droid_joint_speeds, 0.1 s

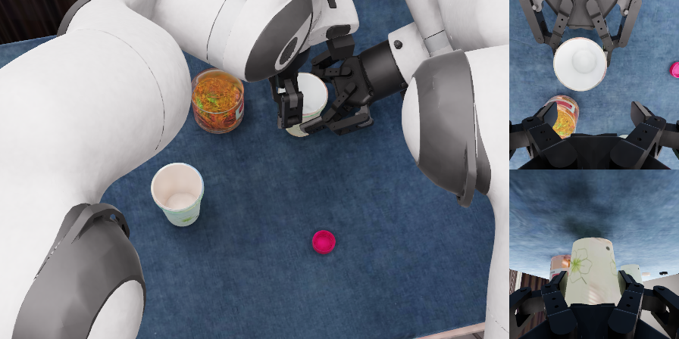R joints -3 38 -11 -110 68 104 -14, 563 -192 59, 0 87 -50, -100 1 0, 59. L joints -22 31 -16 -97 11 126 0, 543 -142 142, 0 1 -100, -100 -4 0, 85. Camera 22 -1 1038, 42 -9 -90, -21 -98 0

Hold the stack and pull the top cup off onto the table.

[0.00, 0.00, 0.00, 0.00, 0.00, 0.00, 0.00, 0.30, 0.25, -0.59, -0.01, -0.88, -0.15, 0.31, 0.24, 0.00]
